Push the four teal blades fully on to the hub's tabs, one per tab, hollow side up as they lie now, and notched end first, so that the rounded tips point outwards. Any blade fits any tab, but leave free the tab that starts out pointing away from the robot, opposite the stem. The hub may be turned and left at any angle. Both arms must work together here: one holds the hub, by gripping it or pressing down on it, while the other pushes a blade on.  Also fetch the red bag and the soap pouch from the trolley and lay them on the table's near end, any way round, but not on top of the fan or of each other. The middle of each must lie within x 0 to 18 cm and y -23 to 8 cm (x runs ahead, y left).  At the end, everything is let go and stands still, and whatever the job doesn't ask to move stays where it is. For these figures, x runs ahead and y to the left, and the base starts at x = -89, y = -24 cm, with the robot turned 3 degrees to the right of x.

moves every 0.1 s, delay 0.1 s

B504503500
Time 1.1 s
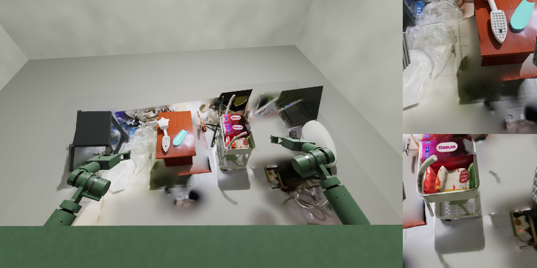C552 R606688392499568573600505496087e613639253 L396700376499569573600500501086e392641237 E500552

B508506500
B512509500
B515511499
B515512499
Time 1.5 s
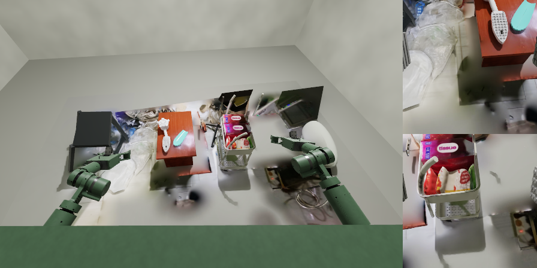C552 R606688392499568573600505496086e612639254 L396700376499569573600500501086e391641237 E500552

B515512500
B515512500
B516512500
B516512500
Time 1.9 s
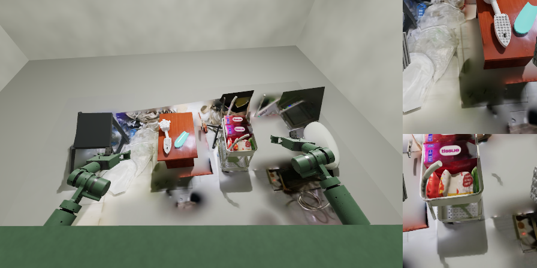C551 R604685395499568573600505496086e610636256 L394698379499569573600500501086e389639240 E500552

B516512499
B515512499
B515512500
B515512500
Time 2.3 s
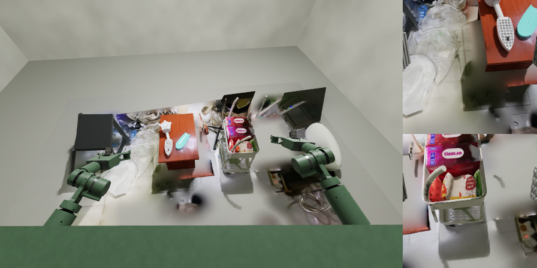C552 R601685392499568573600505496086e607636254 L391698377499569573600500501086e386639238 E500552

B515512500
B516512499
B516512499
B516512500
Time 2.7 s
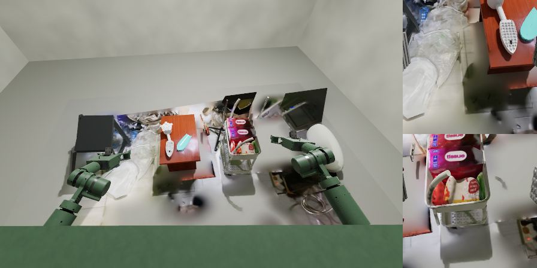C552 R603686390500568573600505496086e609637251 L393698375500569573600500501086e388640236 E500552

B516512500
B515512500
B515512500
B515512500
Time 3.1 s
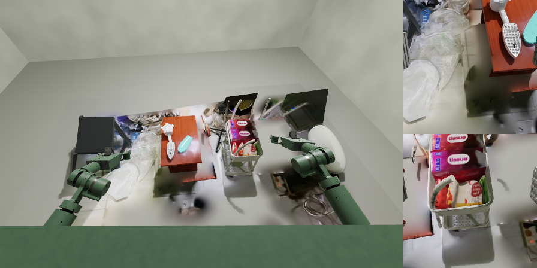C552 R602684391499568573600505496086e608635253 L392697376499569573600500501086e387638237 E500552

B515512499
B516512499
B516512500
B516512500
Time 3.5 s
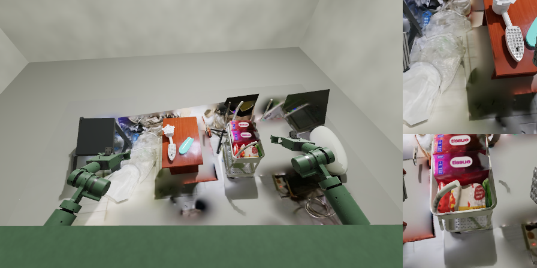C552 R600687391499568573600505496086e607638252 L390699374499569573600500502086e386641235 E500552

B516512500
B515512500
B515512499
B515512499
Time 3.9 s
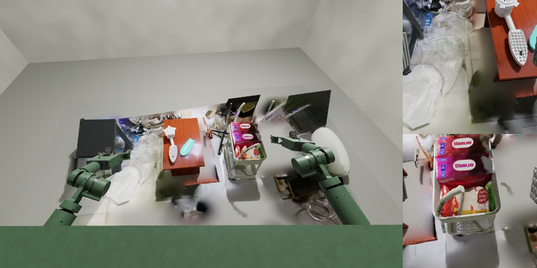C552 R608690387500568573600505496086e614641248 L398702372500569573600500501086e392644233 E500552

B515512500
B516512500
B516512500
B516512500
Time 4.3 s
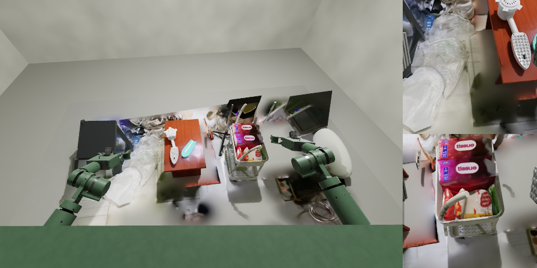C552 R607685388499568573600505496086e613636249 L397697372499569573600500501086e392639233 E500552

B515512499
B515512499
B515512499
B515512500
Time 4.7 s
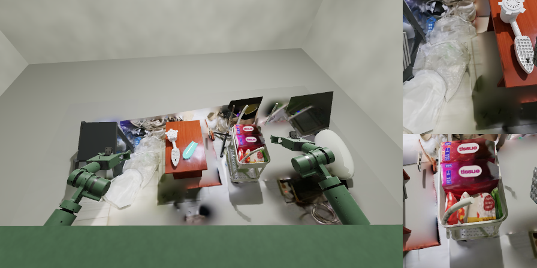C553 R605689390499568573600505496086e611640252 L395701375499569573600500501086e390643236 E500552

B516512500
B516512500
B516512499
B515512499
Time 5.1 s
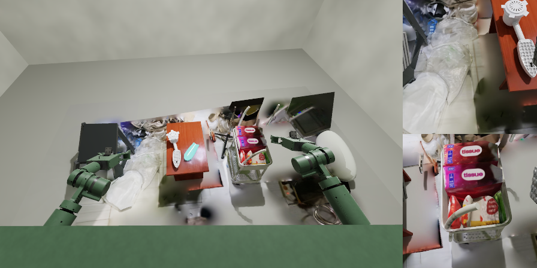C552 R602687392499568573600505496086e608638254 L392699377500569573600500501086e387641238 E500552

B515512500
B515512500
B515512500
B516512500
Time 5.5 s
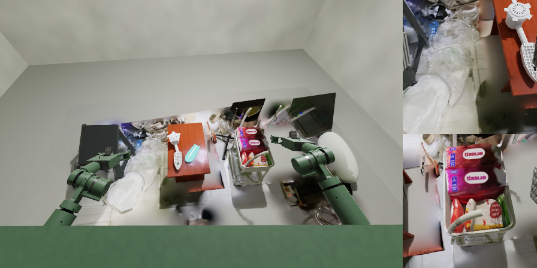C552 R605688393499568573600505496086e612639254 L395700377499569573600500501086e391642238 E500552

B516512500
B516512499
B516512499
B515512500
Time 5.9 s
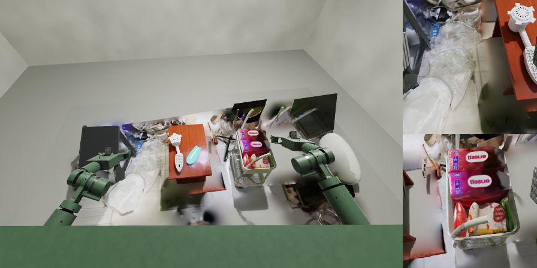C552 R606685395499568573600505496086e612636257 L396697380499569573600500501086e391639241 E500552

B515512500
B515512499
B515512499
B516512500
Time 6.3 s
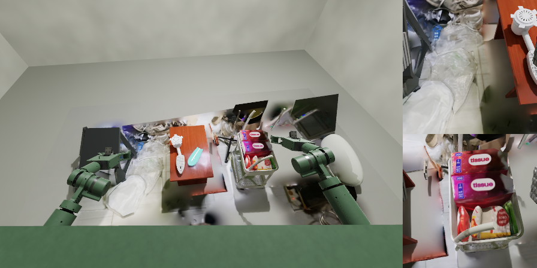C552 R601686395500568573600505496086e607637256 L391698380500569573600500501086e385640241 E500552

B516512500
B516512500
B515512500
B515512499
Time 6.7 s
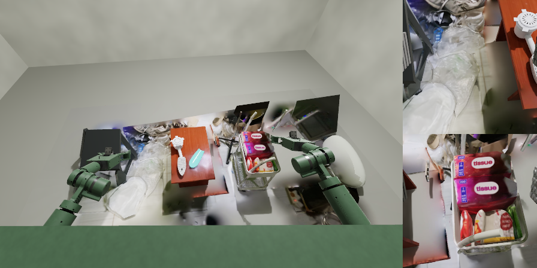C552 R602685391500568573600505495086e607636253 L392697378500569573600500500086e386639238 E500552

B515512499
B515512500
B516512500
B516512500
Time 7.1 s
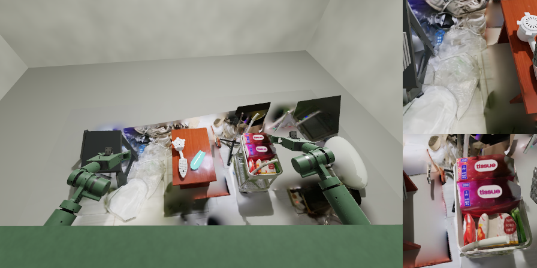C551 R602686392500568573600505495086e607637253 L392698378500569573600500500086e386640239 E500552

B516512499
B515512500
B515512500
B515512499
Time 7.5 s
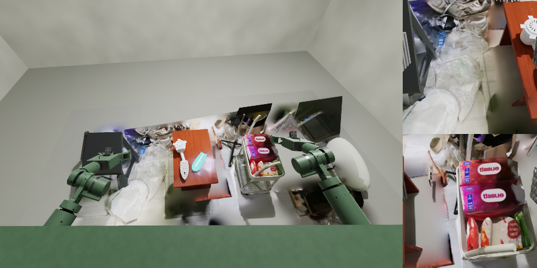C552 R609684388500568573600505496086e615635249 L399696373500569573600500501086e393638234 E500552

B515512499
B516512500
B516512500
B516512500
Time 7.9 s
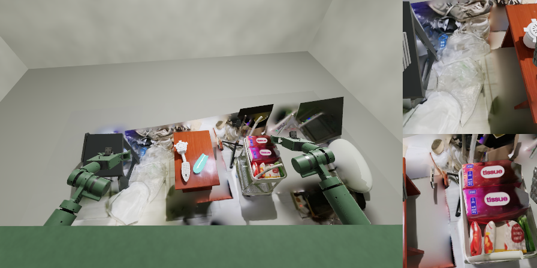C552 R605687389500568573600505495086e611638250 L395699375500569573600500501086e390641236 E500552

B516512499
B515512499
B515512500
B515512500
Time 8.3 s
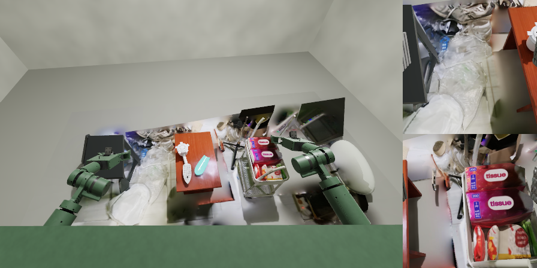C552 R604685389500568573600505495086e610636251 L394697375500569573600500501086e388638236 E500552

B515512500
B516512499
B516512499
B516512500
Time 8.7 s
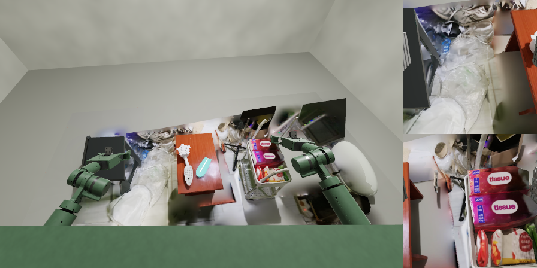C552 R603683388499568573600505496086e610634249 L393695372499569573600500502086e389637233 E500552

B515512500
B515512500
B515512500
B515512499
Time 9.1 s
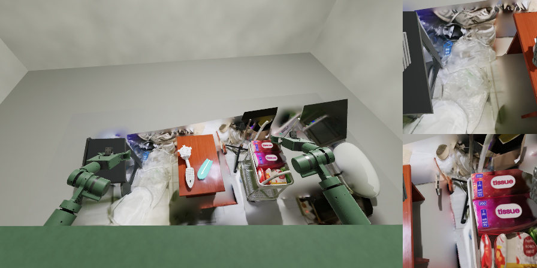C552 R605689390501568573600505494086e609640251 L394701378501569573600500499086e387643239 E500552

B516512499
B516512500
B516512500
B516512500
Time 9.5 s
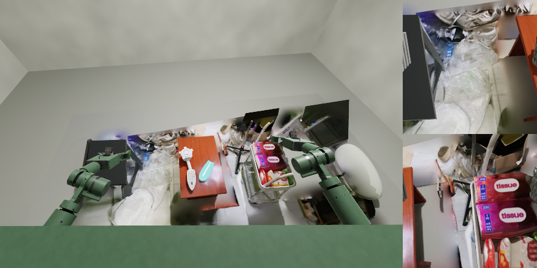C552 R603685395500568573600505495086e609636256 L393697381500569573600500501086e388638242 E500552

B515512499
B515512499
B515512500
B515512500
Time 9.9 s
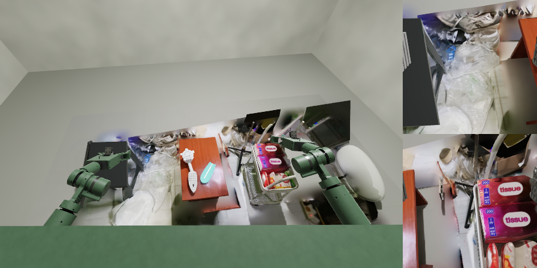C552 R604685390499568573600505496086e611636251 L394698373499569573600500501086e390639234 E500552

B515512500
B516512499
B516512499
B516512500
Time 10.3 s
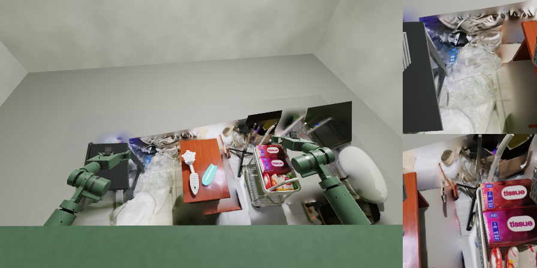C552 R600685393499568573600505497086e608636254 L390697375499569573600500502086e387639236 E500552

B515512500
B515512500
B515512500
B516512499
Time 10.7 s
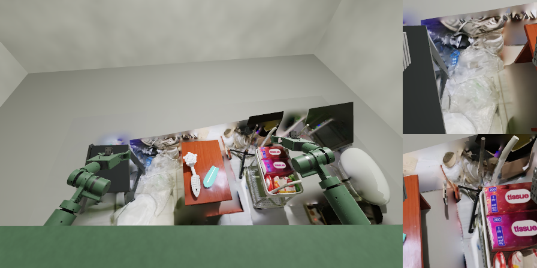C552 R604688393499568573600505497086e612639255 L394700376499569573600500502086e391642237 E500552

B516512499
B516512500
B515512500
B515512500
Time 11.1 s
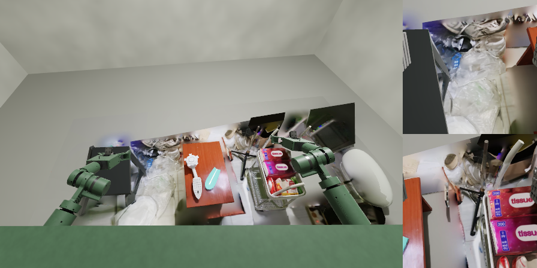C552 R608684395497568573600505499086e618635256 L398696373497569573600500504086e397637234 E500552

B515512500
B515512499
B516512499
B516512500
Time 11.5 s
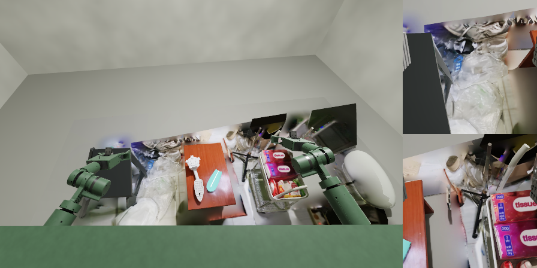C552 R608687392499568573600505496086e615638254 L398699377499569573600500501086e394641238 E500552

B516512500
B515512499
B515512500
B515512500
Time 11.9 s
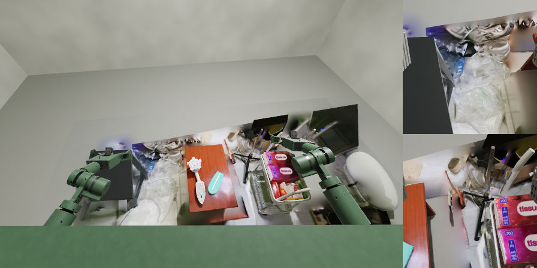C552 R602689391500568573600505496086e607640253 L392701377500569573600500501086e386643238 E500552

B515512499
B516512499
B516512500
B516512500
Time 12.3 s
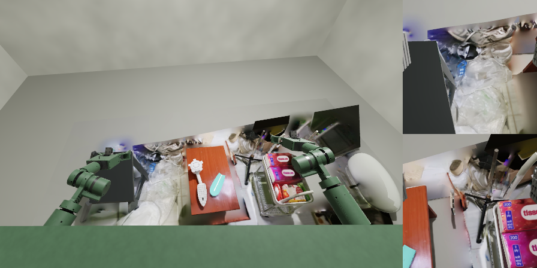C552 R603688389499568573600505496086e610639251 L393700373499569573600500502086e389641234 E500552

B515512500
B515512500
B515512499
B515512499
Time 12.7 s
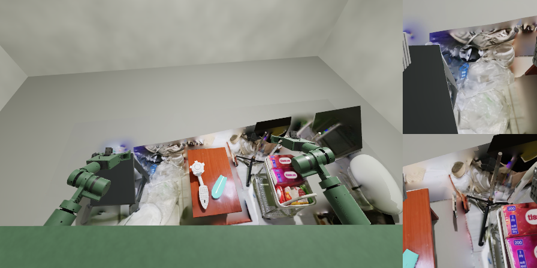C552 R604686392499568573600505496086e610637254 L394699377499569573600500501086e389640238 E500552

B516512499
B516512500
B516512500
B515512500
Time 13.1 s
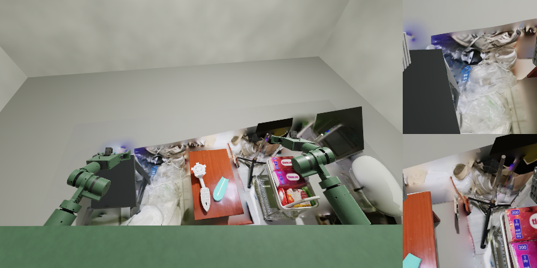C552 R604682394499568573600505497086e612633255 L394694376499569573600500502086e391636237 E500552

B515512499
B515512499
B515512500
B516512500
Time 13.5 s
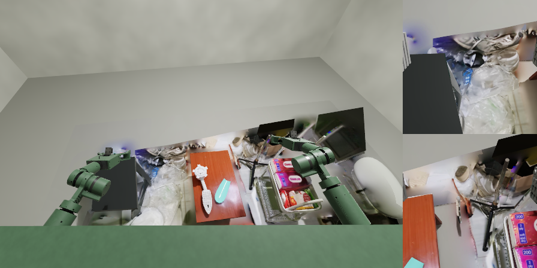C552 R606687392500568573600505496086e612638253 L396699377500569573600500501086e391640238 E500552

B516512500
B516512500
B515512499
B515512499
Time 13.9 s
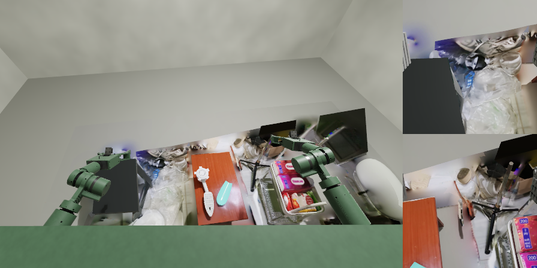C552 R606686394499568573600505497086e613637256 L396698378499569573600500502086e392640238 E500552

B515512500
B515512500
B512510500
B508507500
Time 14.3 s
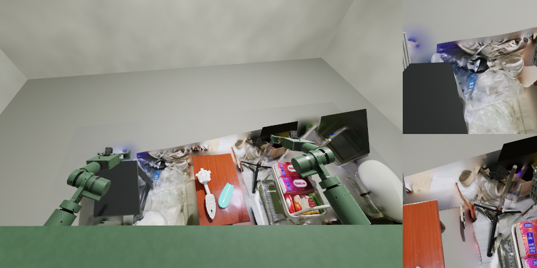C551 R601684395499568573600505496086e607635256 L390696379499569573600500501086e386638240 E500552

B504504500
hold
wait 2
R496503497499501500500 L507501500500501500500
R493506495 L514503500500503500500
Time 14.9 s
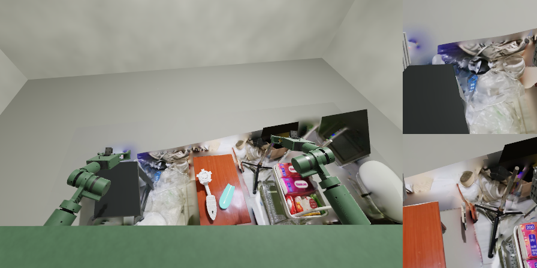C552 R604686393500568573600505495086e610636254 L395698378500569573600500501086e389639239 E500552

R485512490497503501500e502500497 L529506499500506500500
R478517484495504501500e498500497 L541508498500509500500
R473521480495504500500 L549509497500511500500
R467525477494506501500 L555510497500511500500
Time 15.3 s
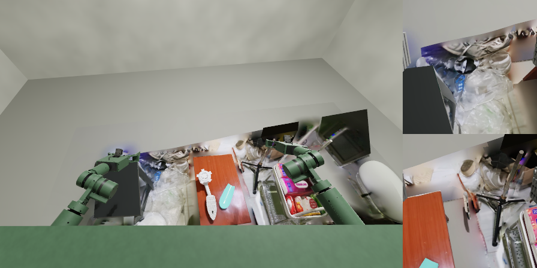C552 R597691387503572569599506490086e607637253 L409700378508569572599500489086e391639240 E500552

R465527475493507501500 L557510498500511500500
R464527475494506501500 L557510499500512500500
R464526475494506501500 L557510498500512500500
R465527475493506501500 L557510498500512500500
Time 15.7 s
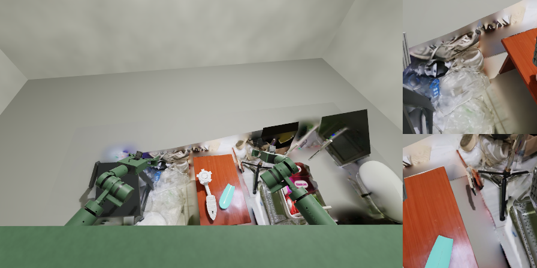C552 R582703377509579561598505479086e594637250 L435705377521569570596499472086e395640244 E500552

R464526476493506501500 L556510499500512500500
R464526476493507501500 L556509499501512500500
R464526476494506501500 L557509498501512500500
R465525476494506501500 L556510498500511500500
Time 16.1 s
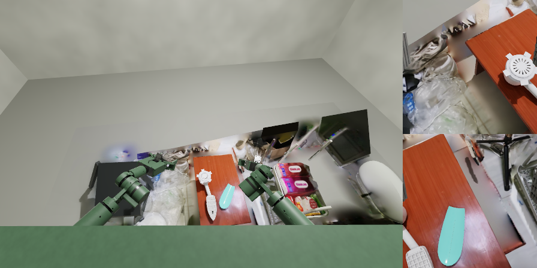C552 R566715365514585551595504468086e581635251 L460710376534568565589500454086e400639251 E500552

R465525476493506501500 L557509499500511500500
R465525476493506501500 L557509499500512501500
R470521480495505501500 L551507500500511500500
R475517484496504500500 L545506500501509500500
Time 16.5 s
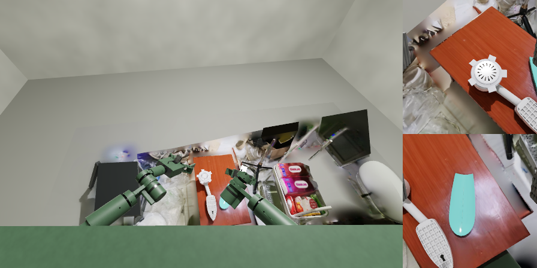C552 R552727354517590541591502459086e572631254 L485715374544569557579500439086e408636261 E500552

R484512489497503500500 L530504500501506500500
R490506494 L519502500500504500500
R495503497 L509501500
Re503500505 L502499501
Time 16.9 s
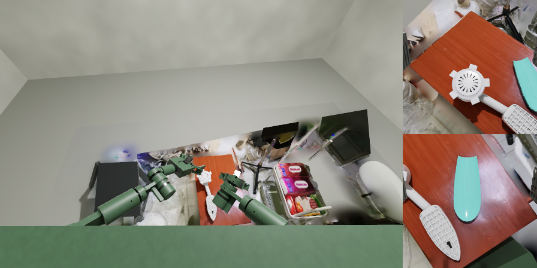C552 R545731350518591537590500456086e567629257 L497717374549568554574500433086e413633268 E500552

Re504500505
hold
hold
hold
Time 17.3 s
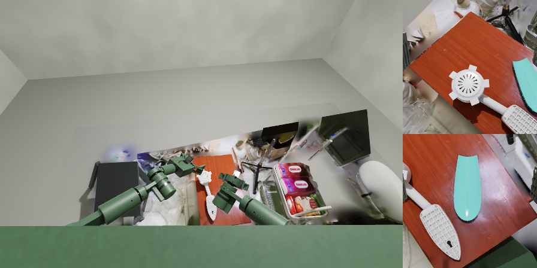C552 R545732350518591537590500456086e568630257 L497717374549568554574500432086e413634268 E500552

R500507500e499506502 L500507500e499507500
R500514500e499513502 L500514500e499514500
R500517500e499517502 L500517500e500518500
R500517500e499517502 L500517500e500518500
R500517500e499517502 L500518500e500518500
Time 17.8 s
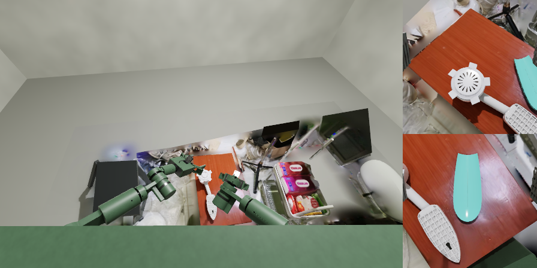C552 R545736347518591537590500455086e568634255 L498721372549568554573500432086e413637266 E500552

R500517500e499517502 L500518500e500518500
R500518500e499517502 L500517500e500518500
R500518500e499517502 L500517500e500518500
R500517500e499517502 L500517500e500518500
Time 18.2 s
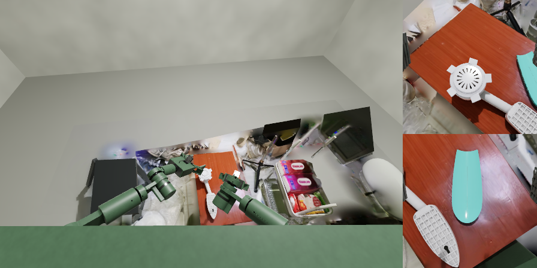C552 R544736348518591537590500455086e567633255 L496721372549568554573500432086e412637266 E500552

R500517500e499517502 L500517500e500518500
R500517500e499517502 L499517500e500518500
R500517500e499517502 L500517500e500518500
R500518500e499517502 L500518499e500518500
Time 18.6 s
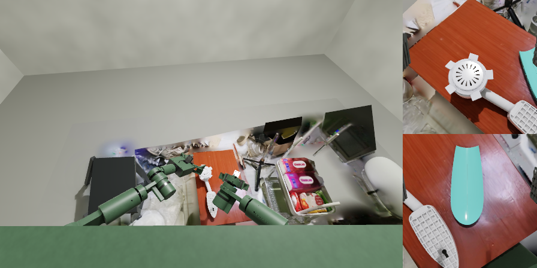C552 R543733344518591537590500456086e567631252 L496718368549568554574500433086e412634262 E500552

R500518500e499517502 L500518500e500518500
R500517500e499517502 L500518500e500518500
R500517500e499517502 L500517500e500518500
R500517500e499517502 L500517500e500518500
